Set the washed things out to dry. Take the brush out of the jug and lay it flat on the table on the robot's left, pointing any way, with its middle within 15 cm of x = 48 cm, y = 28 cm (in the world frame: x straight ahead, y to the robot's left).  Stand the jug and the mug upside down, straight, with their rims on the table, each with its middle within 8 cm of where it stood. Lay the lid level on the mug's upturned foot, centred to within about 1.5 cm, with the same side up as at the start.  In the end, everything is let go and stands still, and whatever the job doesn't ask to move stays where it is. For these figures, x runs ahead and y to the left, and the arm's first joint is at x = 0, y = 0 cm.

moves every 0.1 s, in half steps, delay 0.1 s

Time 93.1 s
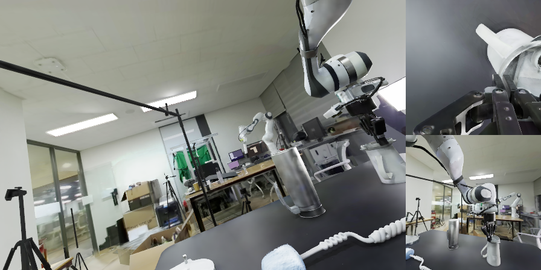C488 R656532390500600501550500587007e604406302

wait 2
R499498497
R499498497
R499498497
R499498497
R499498497
R499498497
R499498497497500501514
R499498497497500501511
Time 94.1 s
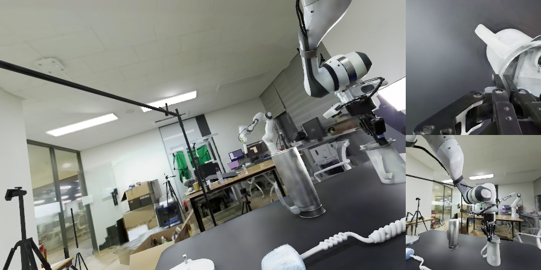C488 R656532390500600501550499587007e604406302

R499498497497500501511
R500498496
hold
hold
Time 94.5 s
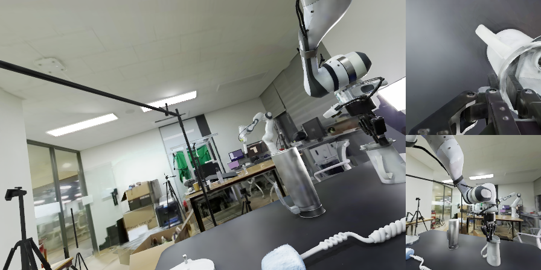C488 R655532390500600500550500587017e604406302

hold
hold
hold
hold
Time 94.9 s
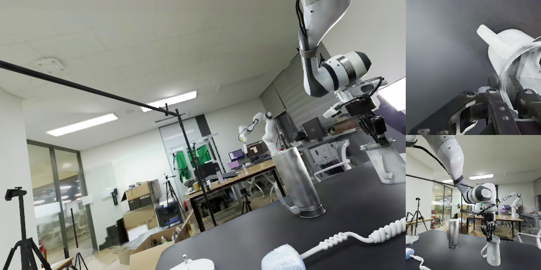C488 R655532390499600500550501587017e604406302

hold
R500482500
R500464500
R500428500
R499396497
R495382496
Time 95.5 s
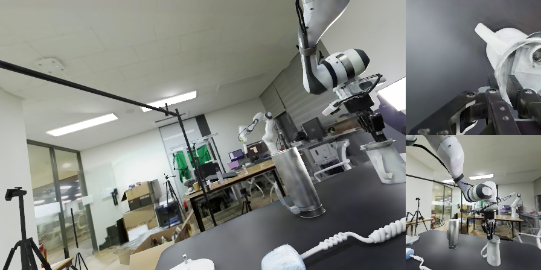C488 R656526391499600500549501587017e604404300

R491380494
R489402491
R489426491
R490460492
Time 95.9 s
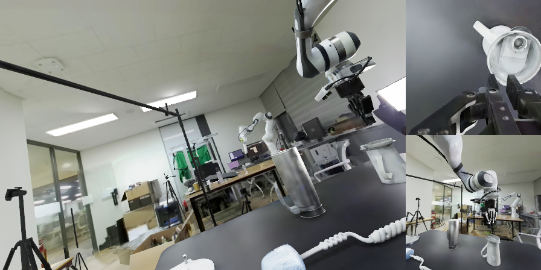C488 R656511391498600500548501588017e605399294

R491484494
R493498495
R493502495498504495500
R495502496500504496500
